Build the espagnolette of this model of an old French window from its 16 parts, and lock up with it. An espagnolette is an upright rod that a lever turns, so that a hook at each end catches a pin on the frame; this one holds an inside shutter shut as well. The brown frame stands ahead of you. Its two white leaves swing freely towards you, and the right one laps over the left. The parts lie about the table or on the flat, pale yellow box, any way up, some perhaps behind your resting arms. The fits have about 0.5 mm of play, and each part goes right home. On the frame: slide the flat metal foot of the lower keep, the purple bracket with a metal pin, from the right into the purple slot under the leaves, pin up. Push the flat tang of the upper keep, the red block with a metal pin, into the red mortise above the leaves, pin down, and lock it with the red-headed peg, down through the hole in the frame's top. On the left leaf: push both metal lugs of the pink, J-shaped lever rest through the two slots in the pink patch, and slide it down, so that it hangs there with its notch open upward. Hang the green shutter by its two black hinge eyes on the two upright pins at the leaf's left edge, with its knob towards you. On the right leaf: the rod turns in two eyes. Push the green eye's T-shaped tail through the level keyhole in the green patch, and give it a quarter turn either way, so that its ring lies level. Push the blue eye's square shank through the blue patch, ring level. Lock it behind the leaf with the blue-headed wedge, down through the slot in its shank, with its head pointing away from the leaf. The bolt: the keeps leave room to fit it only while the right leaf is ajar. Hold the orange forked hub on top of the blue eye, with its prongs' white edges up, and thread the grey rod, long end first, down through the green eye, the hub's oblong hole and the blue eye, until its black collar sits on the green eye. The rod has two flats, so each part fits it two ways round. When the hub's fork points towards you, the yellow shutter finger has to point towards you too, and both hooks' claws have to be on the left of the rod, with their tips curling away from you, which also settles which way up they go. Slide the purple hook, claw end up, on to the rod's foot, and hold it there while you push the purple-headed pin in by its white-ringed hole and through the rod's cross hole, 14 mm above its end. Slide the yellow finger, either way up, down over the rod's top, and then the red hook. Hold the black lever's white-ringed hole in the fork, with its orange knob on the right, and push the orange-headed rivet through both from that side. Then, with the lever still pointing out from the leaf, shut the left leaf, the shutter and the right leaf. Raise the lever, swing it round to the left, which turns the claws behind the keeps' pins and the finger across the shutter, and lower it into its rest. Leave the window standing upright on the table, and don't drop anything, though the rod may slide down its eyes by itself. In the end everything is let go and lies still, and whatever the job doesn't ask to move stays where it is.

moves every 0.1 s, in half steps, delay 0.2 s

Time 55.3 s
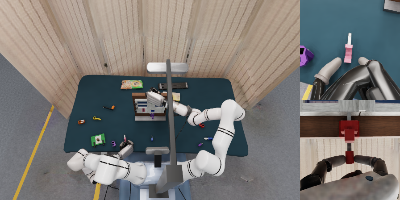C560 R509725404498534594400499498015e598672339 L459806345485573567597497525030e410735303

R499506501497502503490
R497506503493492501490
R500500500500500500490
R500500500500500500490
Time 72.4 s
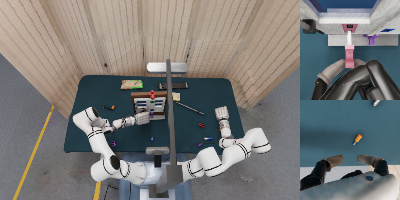C560 R633784386540589521485484597025e630694309 L491779384500594535600498504012e428687341

R530516494498512504500
R523512495499508501500
R516510497499506501500
R514508498499506501500
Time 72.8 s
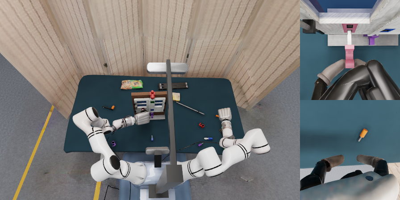C560 R639786385540590517492484598025e630696309 L491779384500594535600498504012e428687341

R513508499499506501500
R513508499500506503500
R510506499
R510506499499504501500
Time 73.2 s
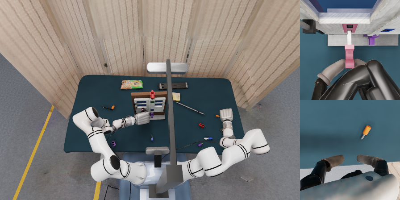C560 R642788384539591515497485599025e630697309 L491779384500594535600498504012e428687341

R507506499
R503502503
R498500504
hold
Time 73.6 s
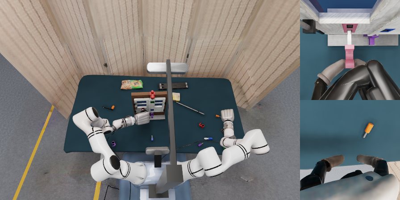C560 R644789383539591513499486599025e630697309 L491779384500594535600498504012e428687341

hold
hold
hold
hold
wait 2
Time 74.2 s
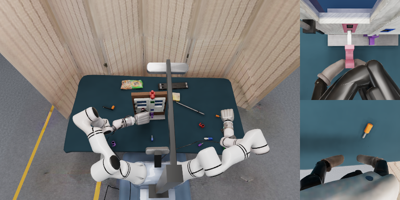C560 R644789384539591513499486599025e630697309 L491779384500594535600498504012e428687341

L500500503500502500492
L501500504501506499492
L501500504
L503500503
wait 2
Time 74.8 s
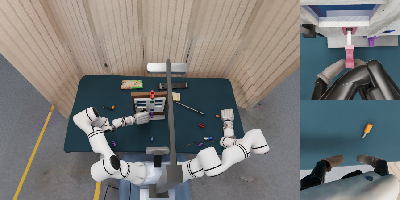C560 R644789384539591513499486599025e630697309 L491779385501594535600498502012e428688342

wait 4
L501498501
L503498503497498500492
L501498504
L498500507
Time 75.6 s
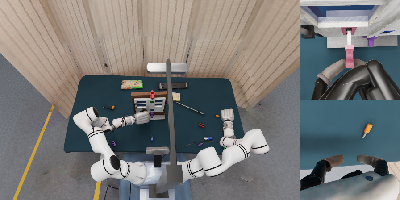C560 R644789384539591513499486599025e630697309 L491779385502594535600498502012e428688342

L497500506
L498500504
L500500506
L500500506
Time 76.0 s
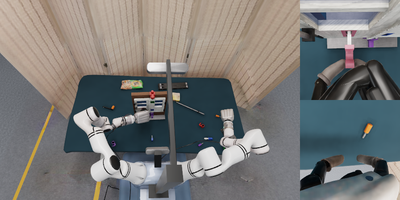C560 R644789384539591513499486599025e630697309 L491778386501594534600498503012e428687342

L500500500
L500500500
hold
hold
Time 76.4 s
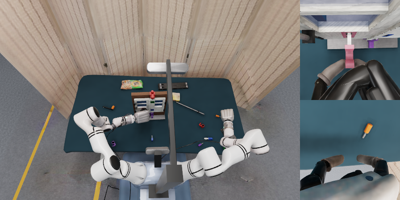C560 R644789384539591513499486599025e630697309 L491779386501594534600498503012e429687342

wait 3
L499500501497500500492
L499500501500500503492
L500498503504500504492
hold
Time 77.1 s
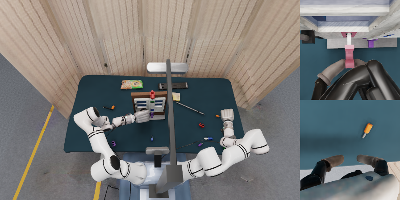C560 R644789384539591513499486599025e630697309 L491778386501594534600498502012e429687342

L500498500500502497492
L501500501500500494492
L501500501499498493492
L501502501500498497492
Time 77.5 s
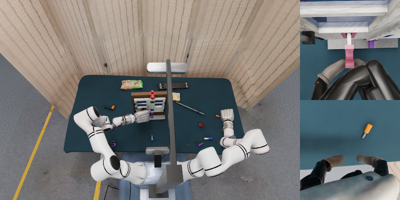C560 R644789384539591513499486599025e630697309 L491778387501594534600498502012e429687342

L500502500503500503492
L500500500500502506492
L497498500497502506492
L497498500499500501492
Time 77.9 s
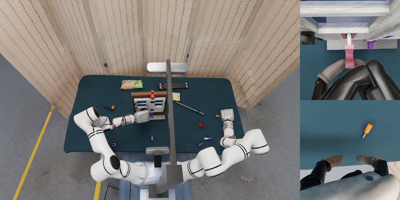C560 R644789384539591513499486599025e630697309 L491779387501594534600498503012e429688342

L500498500500498497492
L500498500503498494492
L501500501503500494492
hold
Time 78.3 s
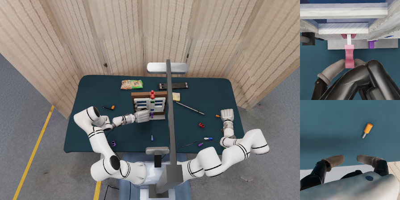C560 R644789384539591513499486599025e630697309 L491778387501594534600498502012e429687342

L499500501499500501492
L499500501
L500500503
hold
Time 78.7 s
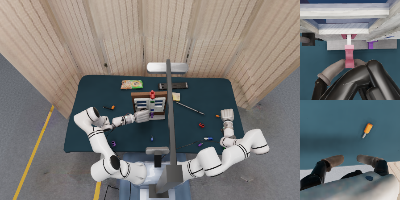C560 R644789384539591513499486599025e630697309 L491779387502594535600497502012e428688342

L500500503
hold
hold
hold
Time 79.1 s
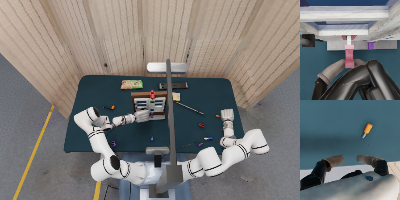C560 R644789384539591513499486599025e630697309 L491778387502594534600497502012e429688342

hold
L500500503
L498500504
L500500506
L500500506
L500500506
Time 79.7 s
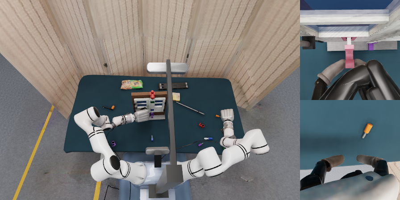C560 R644789384539591513499486599025e630697309 L491778388502594534600497503012e429688342

L500500506
L500500506
L500500506
L501500504
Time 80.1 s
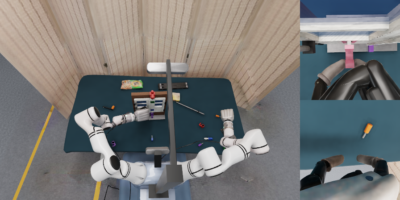C560 R644789384539591513499486599025e630697309 L491778389502594534600497503012e429688342

L501500504
hold
L501500501
L500500503
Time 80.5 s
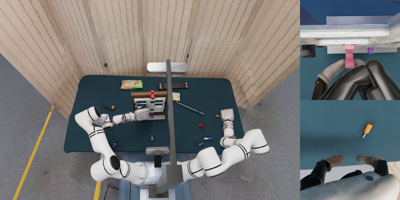C560 R644789384539591513499486599025e630697309 L491779391502594534600497503012e430688342

L500498503
L500500500
hold
hold
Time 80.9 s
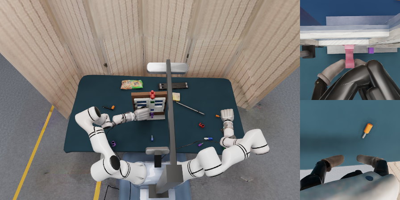C560 R644789384539591513499486599025e630697309 L491779391502594534600498502012e430688343

hold
L500500500497500500492
L500500500494500500492
L500500500494500500492
L500500500494500500492
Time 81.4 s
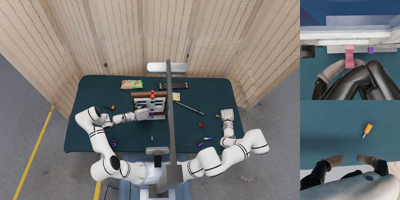C560 R644789384539591513499486599025e630697309 L491779390502595533600497503012e430688343

L500502500499500501492
L500504500504502502492
L500506500508500500492
L500506500508500500492
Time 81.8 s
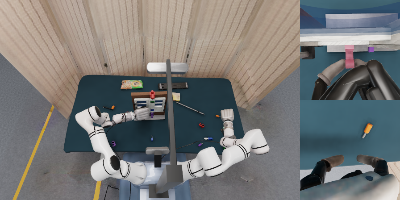C560 R644789384539591513499486599025e630697309 L491779391501595532600498502012e430688343

L500504500499498499492
L500502500493500498492
L500500500492500500492
L500500500493500501492
